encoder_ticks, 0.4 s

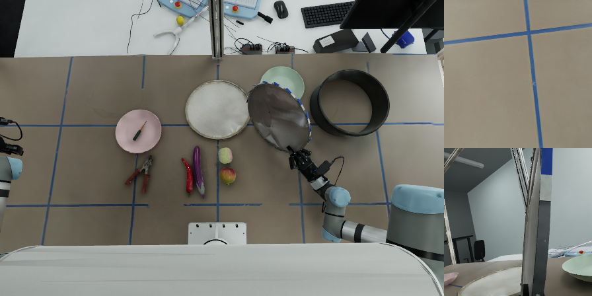R joints 16 -94 97 -141 -49 -158, 454 -339 100, 78 62 10, 62 -75 -24, 11. L joints -90 -79 -103 -86 -134 7, 412 831 229, -1 3 -100, -12 -99 -3, 46. Camera 125 -32 1363, 25 1 -97, -1 -100 -1
2231,982,3148,444,1490,250,11,1023,1148,875,1067,518,2127,46

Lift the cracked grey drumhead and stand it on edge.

2219,985,3154,439,1508,199,0,1023,1148,875,1067,518,2127,45
